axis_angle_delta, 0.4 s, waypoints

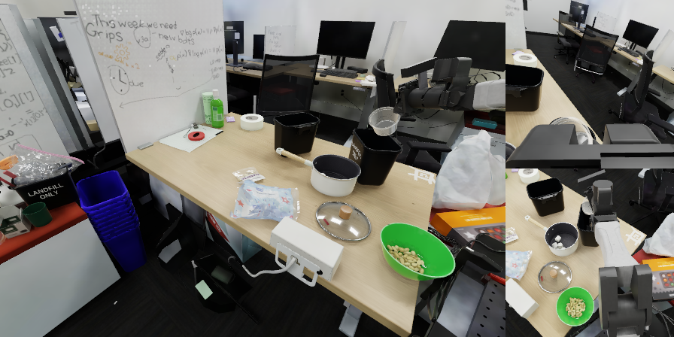R 533 -349 277, 81 -52 -28, -44 -85 29, 5. Camera 259 507 532, 64 -53 -55, -63 -78 1

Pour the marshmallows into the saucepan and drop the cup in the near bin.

position: -0.1 -0.1 -2.5; rotation: 0.82 -0.50 0.29 2.9; gripper: 0.3
